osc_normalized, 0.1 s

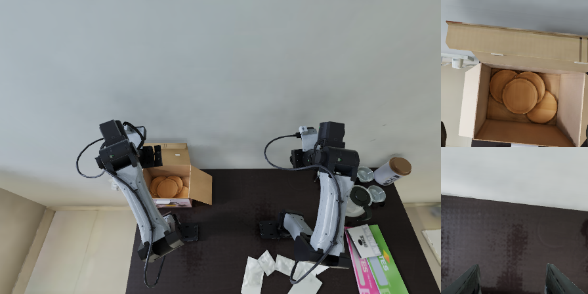R 182 -239 319, 48 7 -87, 11 -99 -2, 46. L 196 294 320, 45 2 -89, 9 -100 2, 98. Camera -162 47 1001, 50 -2 -86, -3 -100 1

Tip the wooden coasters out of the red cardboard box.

[-0.017, 0.082, -0.013, 0.010, -0.014, 0.058, 0.08, -0.009, 0.056, -0.001, -0.004, 0.006, 0.067, -1.00]
